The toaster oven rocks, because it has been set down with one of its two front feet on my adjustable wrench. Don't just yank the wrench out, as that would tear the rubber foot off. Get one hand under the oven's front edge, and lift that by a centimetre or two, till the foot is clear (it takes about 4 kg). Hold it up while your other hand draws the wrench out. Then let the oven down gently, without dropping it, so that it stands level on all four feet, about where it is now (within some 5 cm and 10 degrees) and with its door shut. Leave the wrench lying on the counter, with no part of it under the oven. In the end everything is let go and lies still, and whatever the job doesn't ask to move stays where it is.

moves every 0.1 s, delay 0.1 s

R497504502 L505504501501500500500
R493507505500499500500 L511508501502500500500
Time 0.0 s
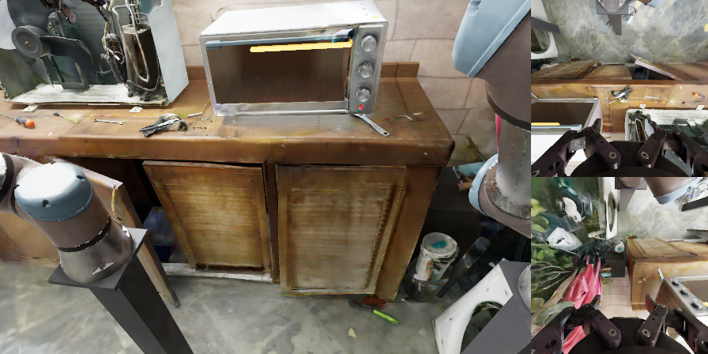C540 R658542412506588547401498517088 L395543453508588546401502514087

R482519512501496500500 L526519504505500499492
R472530519502494500500 L539529505507500499492
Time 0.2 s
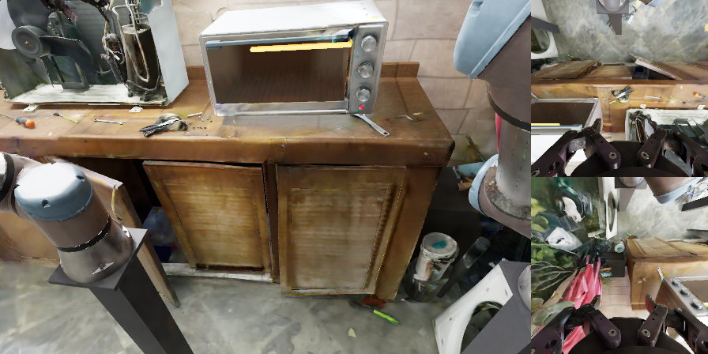C540 R657543413506588547401498517088 L396544453508588547401502515087

R461542527503492500492 L556541508511500499483
R452551533503490500492 L568550509513499499483
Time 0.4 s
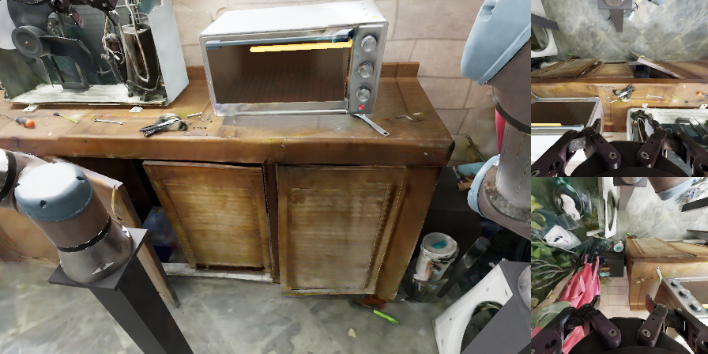C540 R655546415505588548401498514088 L400547454509587549401502515085

R446558536504489500488 L577556510515499498479
R442562538504488500488 L582560510515499498483
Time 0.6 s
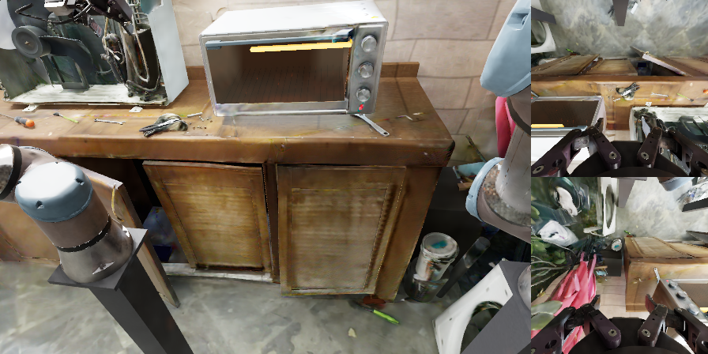C540 R649552419503587549401498510084 L408553455509584554401501514077

R440564539504488500490 L584561510516500498479
R439564540504487500492 L585562510516500498483
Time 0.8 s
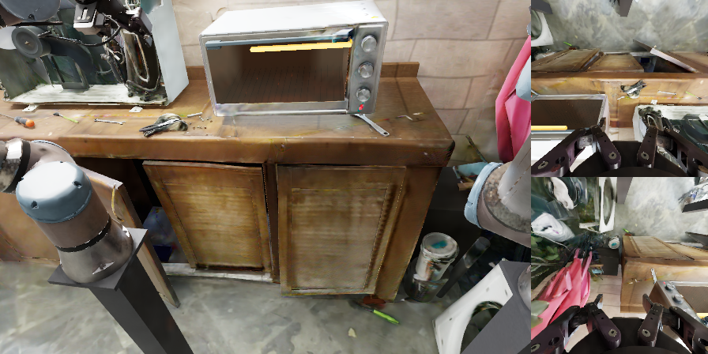C540 R643559424501586551400498505078 L418560456509580559401501514068

R438565540504487500491 L585562510516500498479
R438565540504487500491 L586563510516500498483
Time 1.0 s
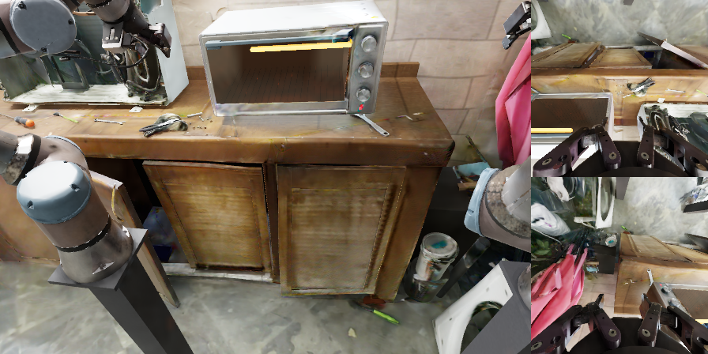C540 R636567429498585552400498500074 L428567458510576564401501514060

R438565539504487500491 L586563509516500498479
R438565539504488500492 L585563509516500498483
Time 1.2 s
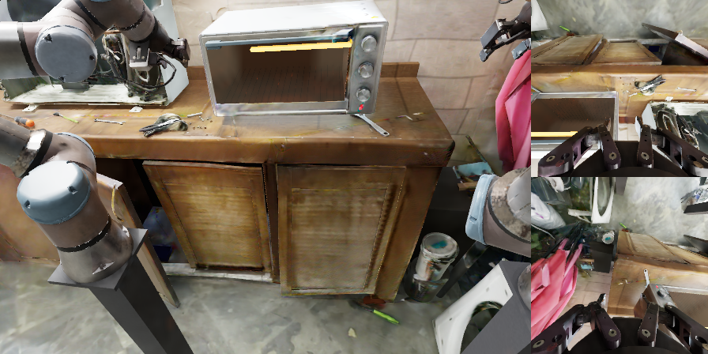C540 R628574434495584554400498494070 L438575459510572569401500514051

R438565539504488500491 L585563509516500498479
R438565539504488500492 L584563509516499498483
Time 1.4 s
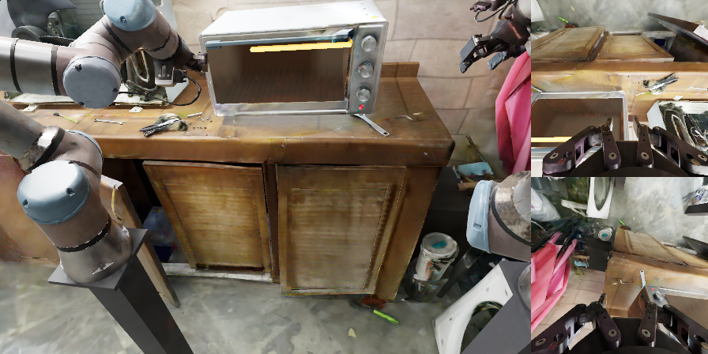C540 R621582439492583555401498489065 L449582460511567574401500514043

R438565539503488500492 L584564509516499498478
R438565539503487500492 L584564509516499498483
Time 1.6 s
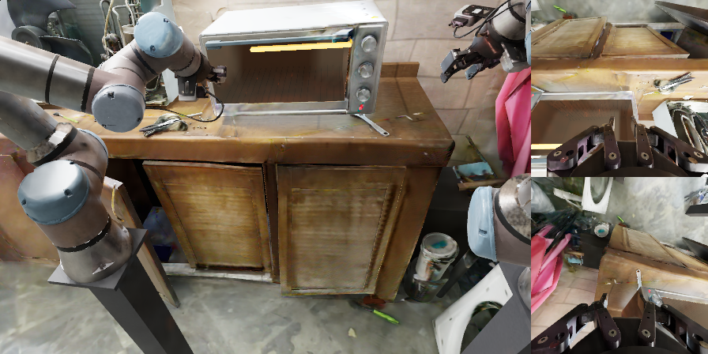C540 R614590444490582556401498484061 L460590462511562578401500514034

R438565539503487500491 L584564509516500498478
R438565539504487500491 L584564509516500498483
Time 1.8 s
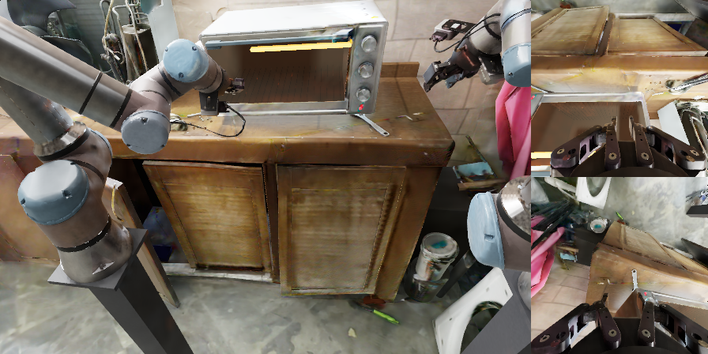C540 R606597449487582556402499479058 L470597463511556582401500513025

R441568539504488500490 L584564512516500498479
R444569540504489500491 L583565514515500498483
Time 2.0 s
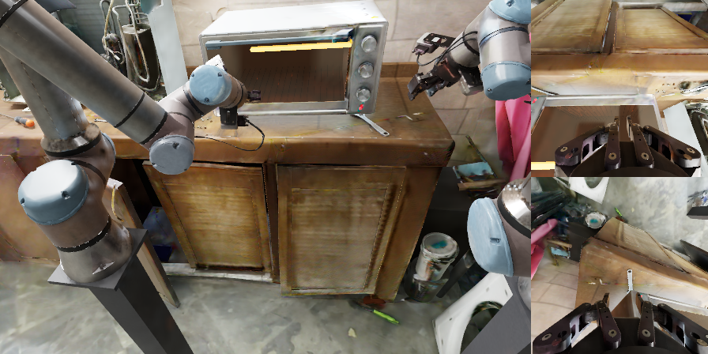C540 R599605454484581556404499473053 L480605464512551585401500514017

R453573542503490500494 L580567521513500498485
R461576542503492500495 L577568527511500499490
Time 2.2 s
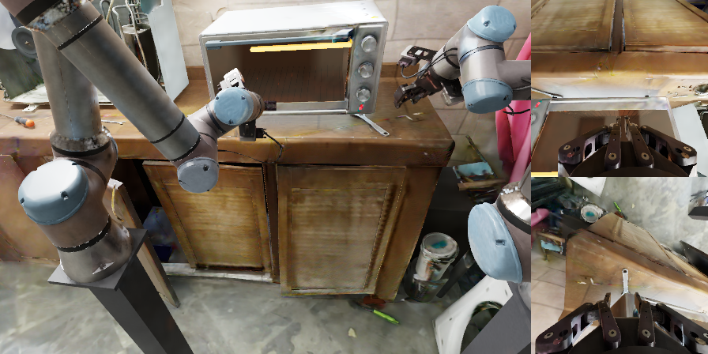C540 R592613459481580557405500469049 L491612466512545588401500514008

R475573539502494500500 L565562531508499499493
R486569535501497500500 L554556533505499500500
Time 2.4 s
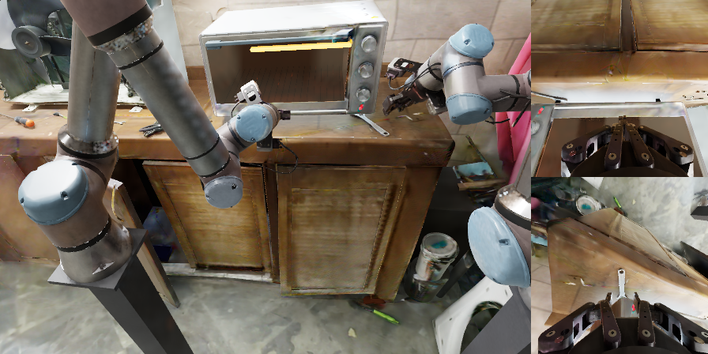C540 R587622464479579557406500465046 L501620468513541591401500514001

R493554527 L539544529
R497541520 L529533524
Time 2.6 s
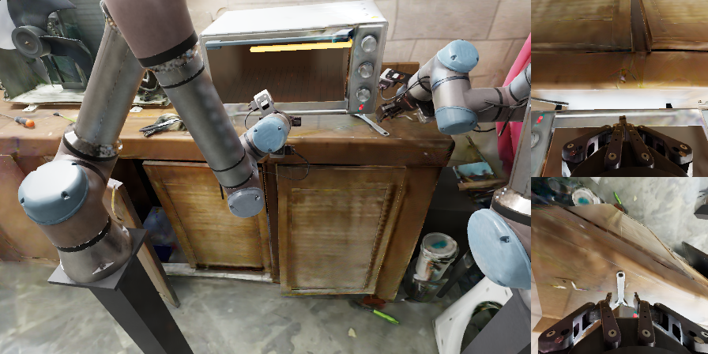C540 R586631468478579557407500464046 L508627472512538592401500513000

R499526512 L518521516
R500515507 L510513510
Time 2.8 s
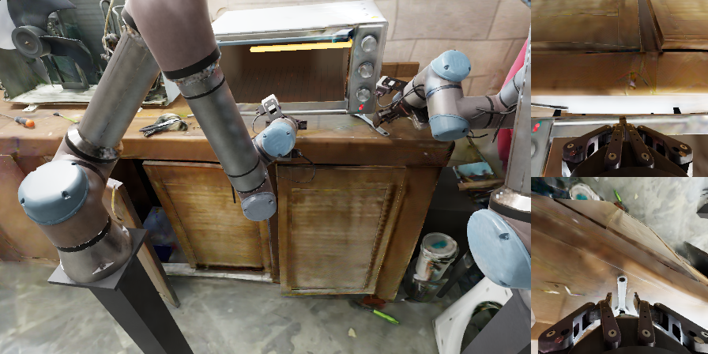C540 R585636471478579557407500463046 L512631475512538592401500513000

R500508504 L505507505
R500504502 L502504503
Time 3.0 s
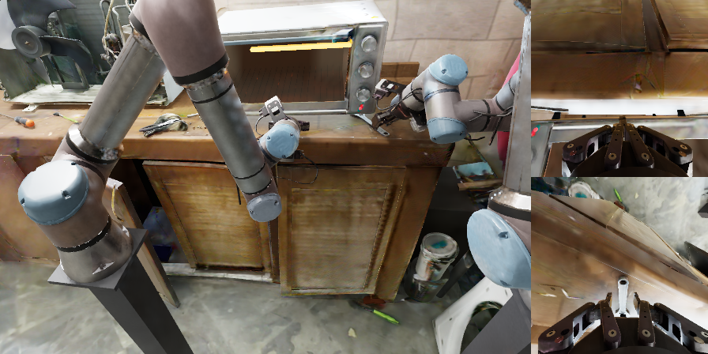C540 R585638472478579557407500463046 L513633476512537592401500513000

R500502502 L501502502
hold
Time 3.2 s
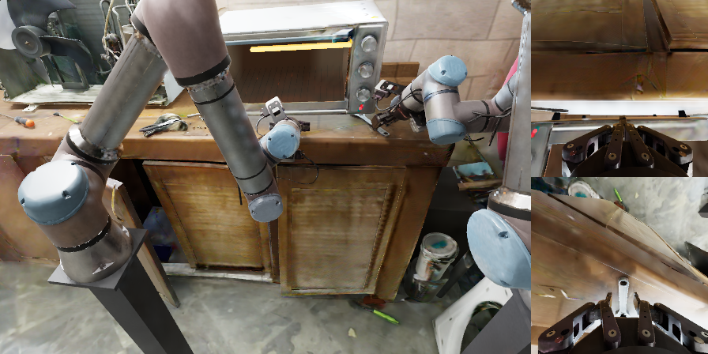C540 R585639472478579557407500463046 L513634477512537592401500513000

hold
hold
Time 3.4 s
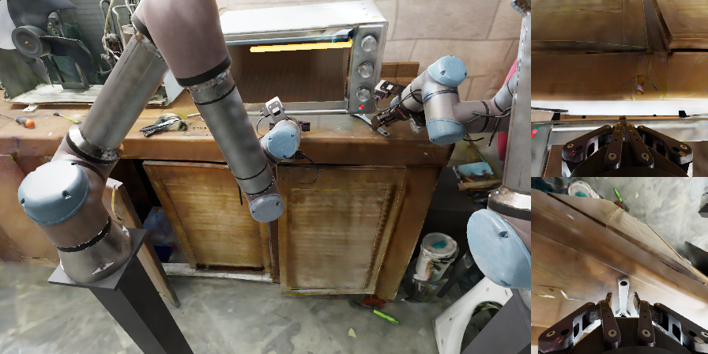C540 R585639472478579557407500463046 L514634477512537592401500513000

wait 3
R500500499500499501500
R500501499
R500502499
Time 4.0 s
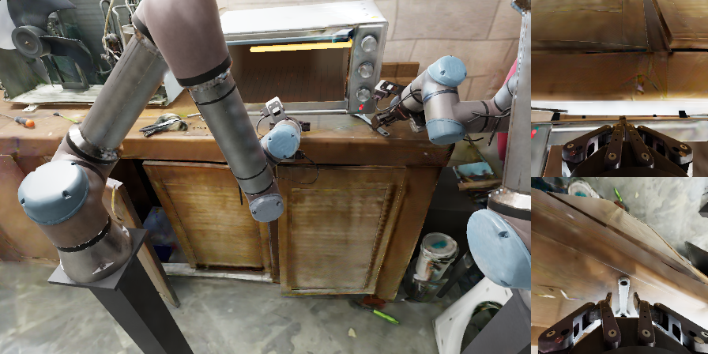C540 R585639473478579557407500463046 L514634477512537592401500513000

R501503499
R501504500
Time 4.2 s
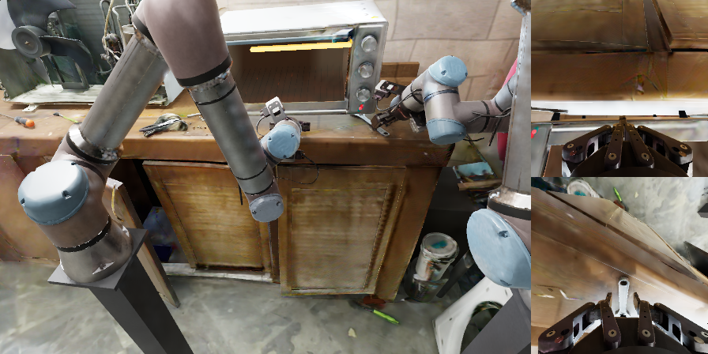C540 R585639473477579557407500463046 L514634477512537592401500513000

R501505500
R500505500
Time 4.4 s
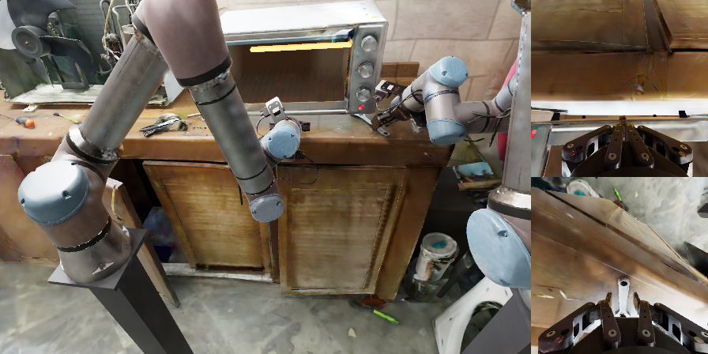C540 R585639473476579557407499463046 L514634477512537592401500513000

R500505500
R500505500
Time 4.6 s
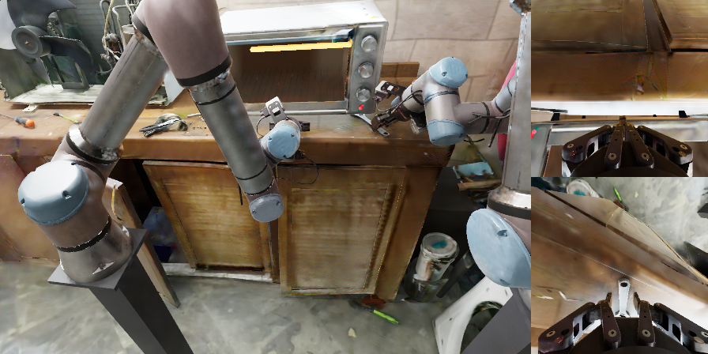C540 R585640473476579557407499463046 L514634477512537592401500513000

R500505500
R500505500
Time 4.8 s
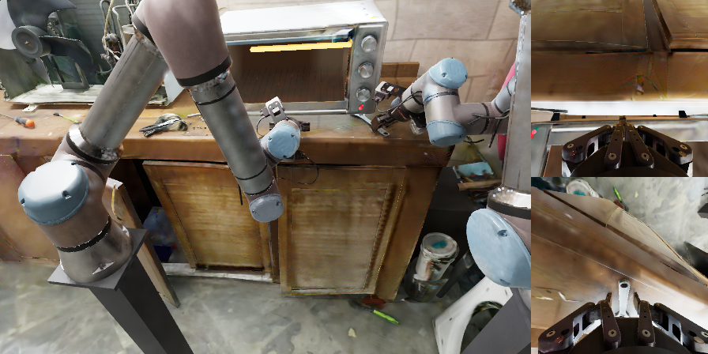C540 R585640473476579557407499463046 L513634477512537592401500513000

R500505500
R500504500
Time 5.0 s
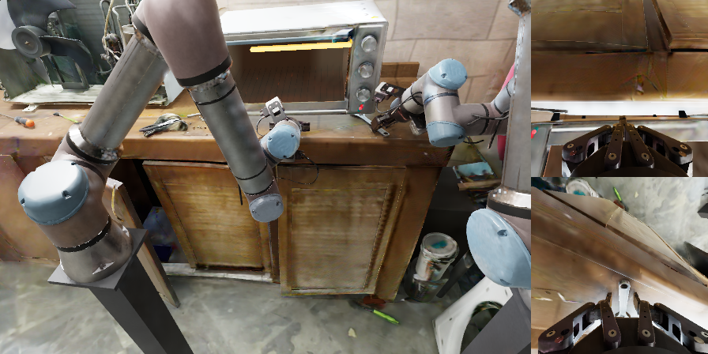C540 R585641473476579557407499463046 L513634477512537592401499513000

R500504499
R500504499
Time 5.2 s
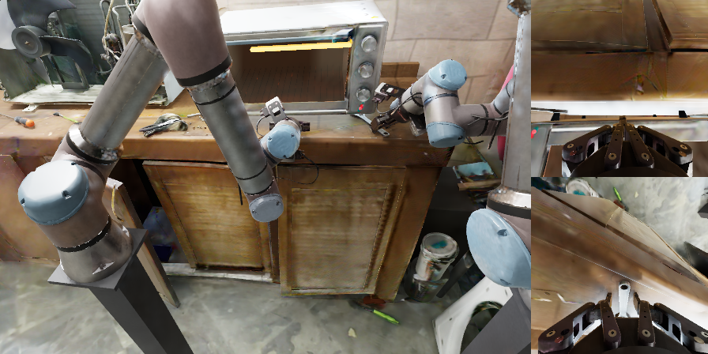C540 R585641473476579557407499463046 L514634477512537592401500513000

R500504499
R500505499
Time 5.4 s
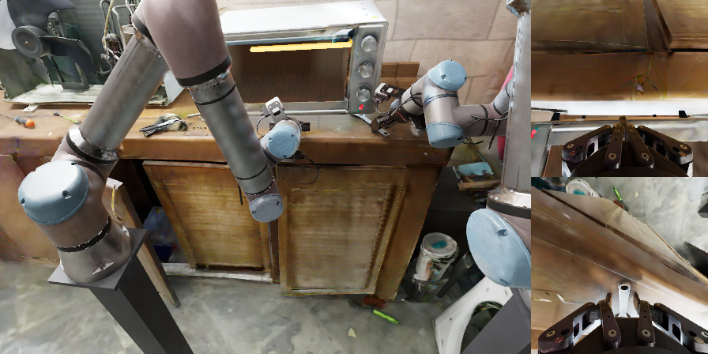C540 R585641473476579557407499463046 L514634477512537592401500513000

R500500500
hold
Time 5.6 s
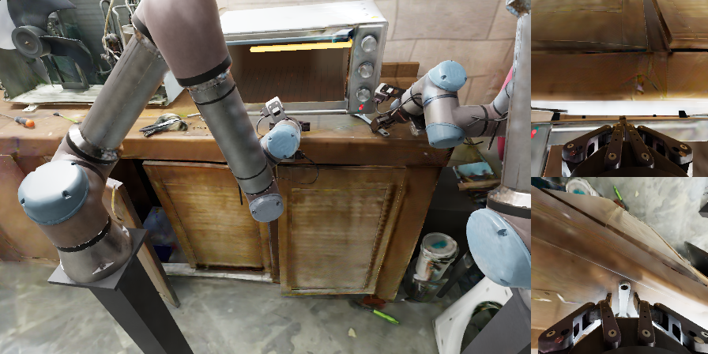C540 R585641473476578558407500463046 L514634477512537592401500513000

R500499500
R500498500
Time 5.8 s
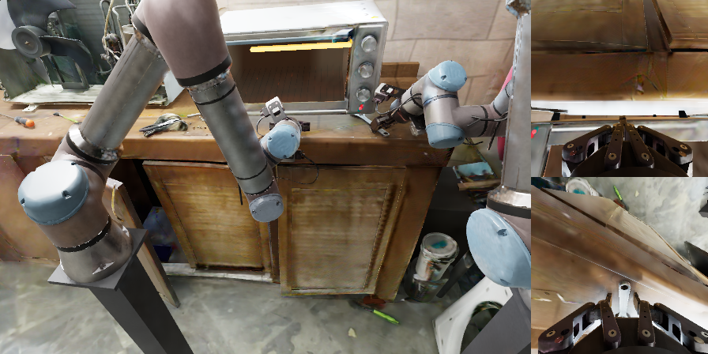C540 R585641473476578557407500463046 L514634477512537592401500513000

R500497500
R500496501
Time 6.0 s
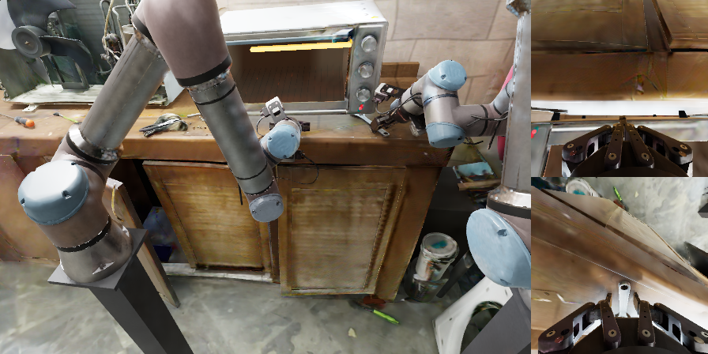C540 R585641473476579557407499463046 L514634477512537592401500513000

R500496501
R500497501 L501502504
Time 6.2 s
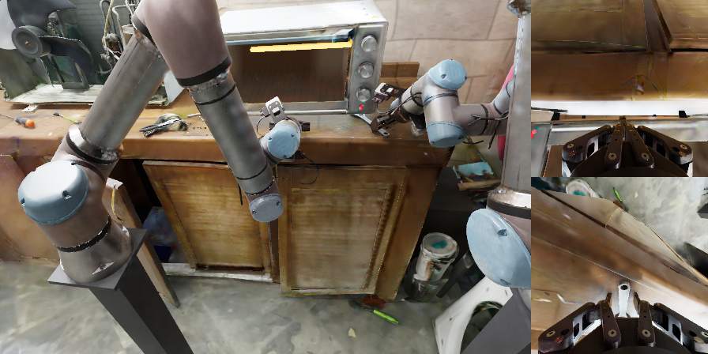C540 R585641473476579557407499463046 L514634477512537592401500513000

R500497501 L502504508
R500498501 L503509517
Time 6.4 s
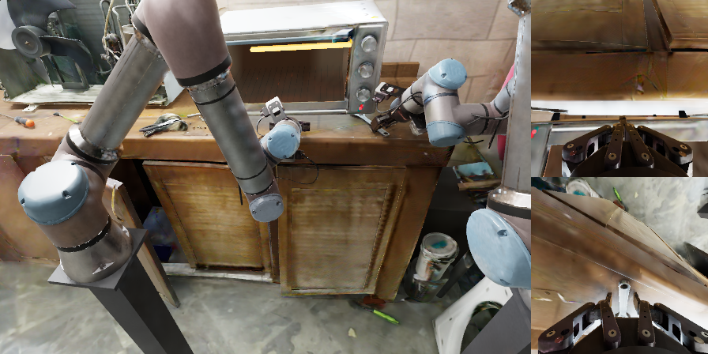C540 R585641473476579557407499463046 L514634477512537592401500513000

R500498501 L503514524
L504515531
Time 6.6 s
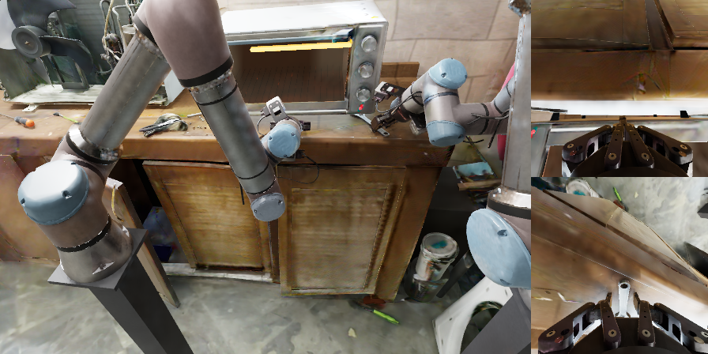C540 R585641473476579557407499463046 L514634479512537592401500513000

L504515535500501499500
L504512535
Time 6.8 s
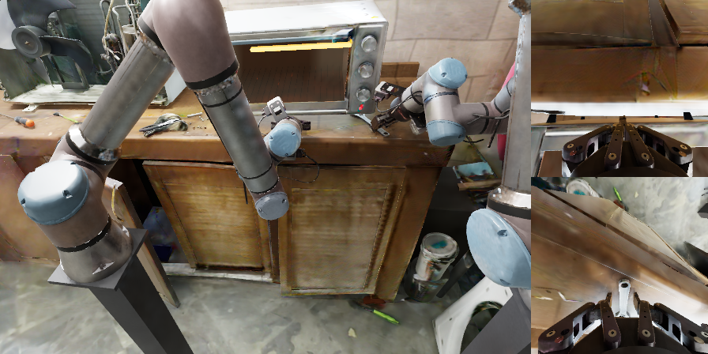C540 R585640473476579557407499463046 L515636482512537592401500513000

L504509534
L503506528
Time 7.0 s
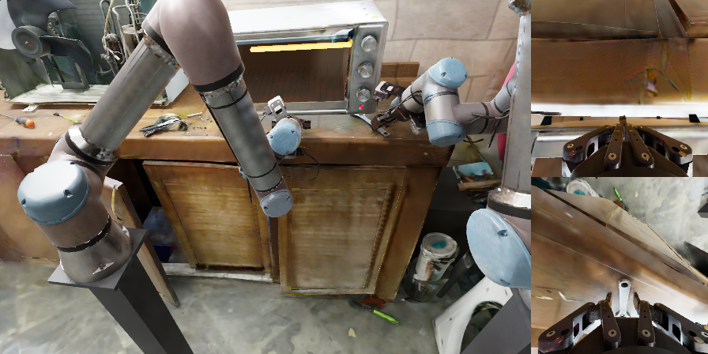C540 R585640473477579557407499463046 L515637486513537592401500513000

L502504522
L501502515
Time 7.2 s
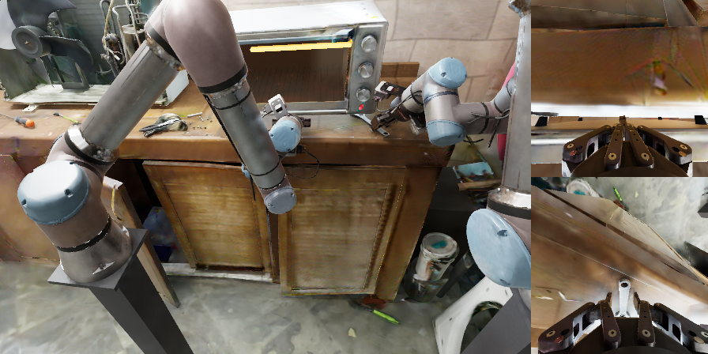C540 R585640473477579557407499463046 L516638490513537592401501514000

L500499509
L500497505
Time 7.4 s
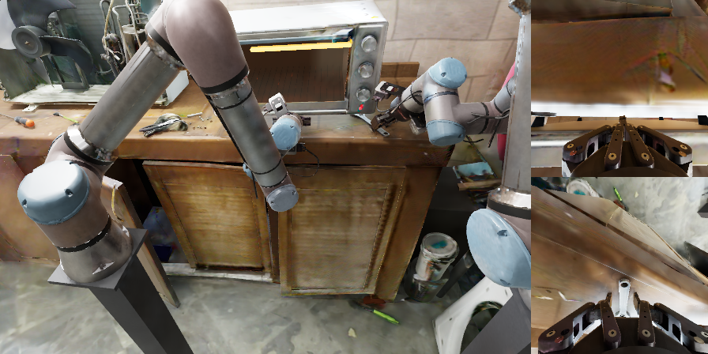C540 R585640473477579557407499463046 L516638492513537592401501514000

L500496503
L500495502
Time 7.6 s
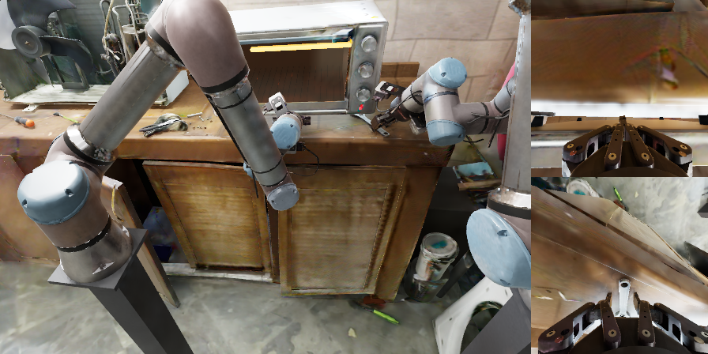C540 R585640473477579557407499463046 L516638493513537592401501514000

L500493502
L500493502
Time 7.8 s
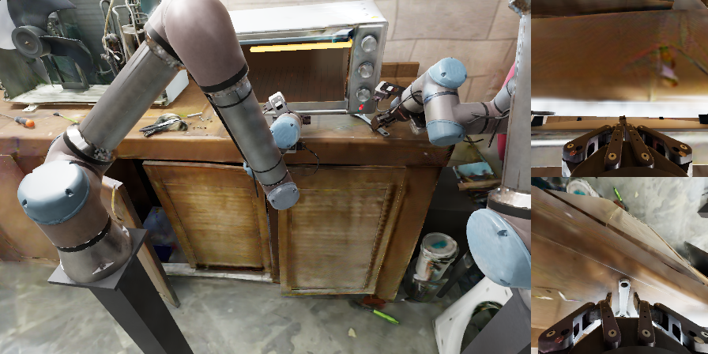C540 R585640473477579557407499463046 L516637493513537592401500514000

L500492502
L499493502
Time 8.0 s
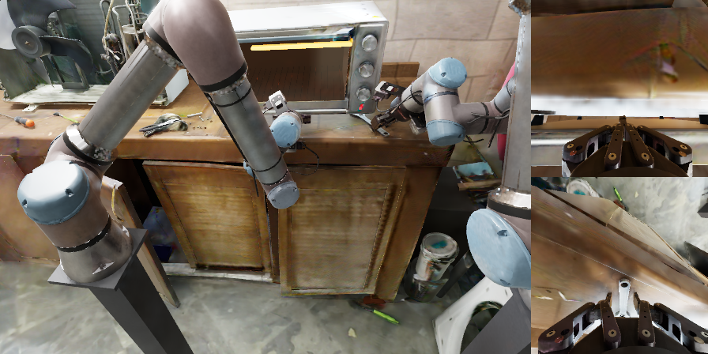C540 R585640473477579557407499463046 L516637493513537592401500514000

L499493501
L499493501
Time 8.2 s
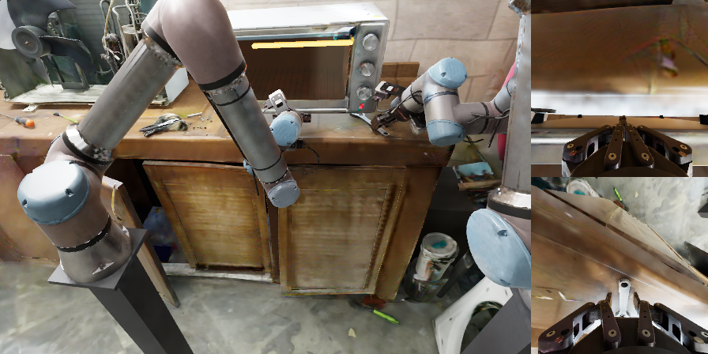C540 R585640473477579557407499463046 L516636493513537592401501514000

L499493501
L499493502
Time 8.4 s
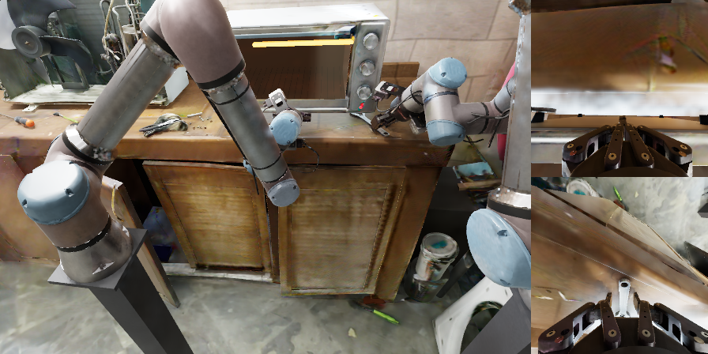C540 R585640473477579557407499463046 L516635493513537592401500514000

L499491502
L499490503
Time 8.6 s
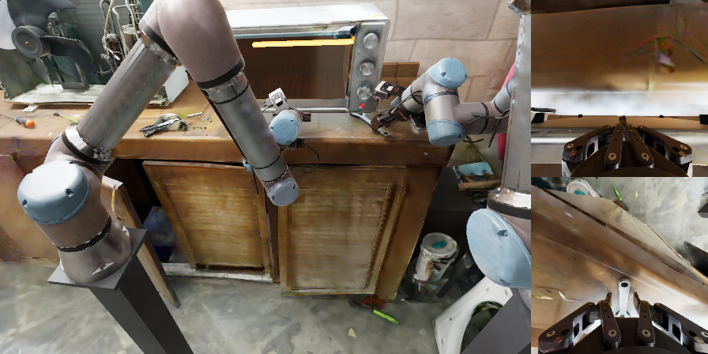C540 R585640473477579557407499463046 L516635493513538592401500514000

L499488503
L500487503
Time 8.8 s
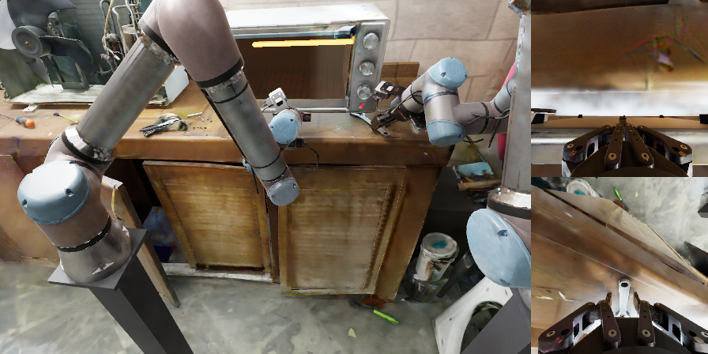C540 R585640473477579557407499463046 L516635493513538591401499514000

L500486503
L500487503
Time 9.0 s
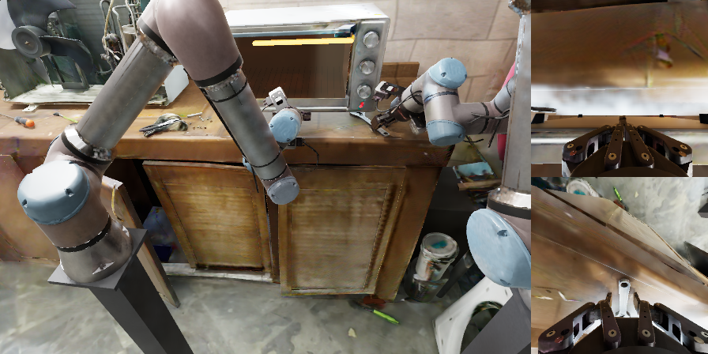C540 R585640473477579557407499463046 L516634493513538591401499514000

L499487503
L499486503
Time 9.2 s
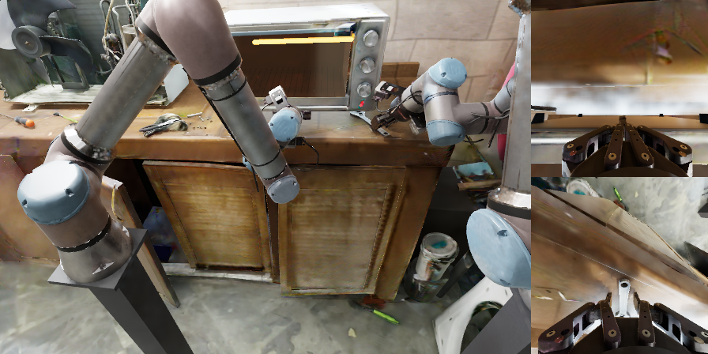C540 R585640473477579557407499463046 L516633493513538592401499514000

L499486503
R500499500501500500460 L499486503
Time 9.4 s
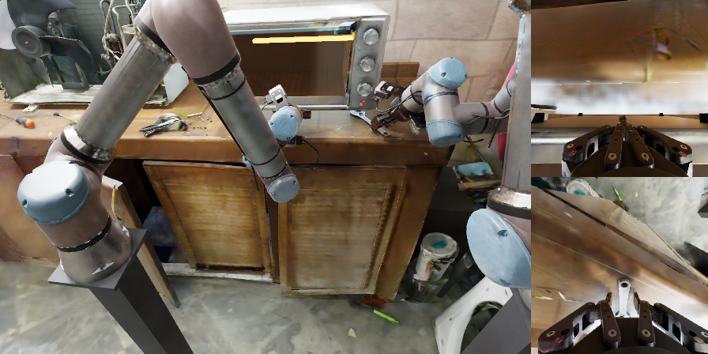C540 R585640473477579557407499463046 L516633493513538592401499514000

R500499500501500500460 L500487503
R500499500501500500460 L500489503
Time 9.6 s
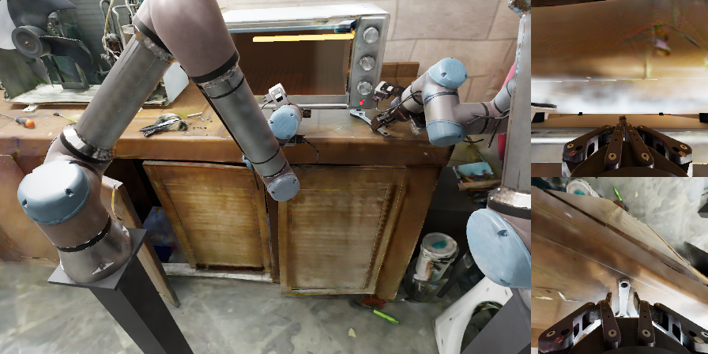C540 R585640473477579557407499463046 L516632494513538592401499514000

L500490503
R500500500500500500468 L500491503
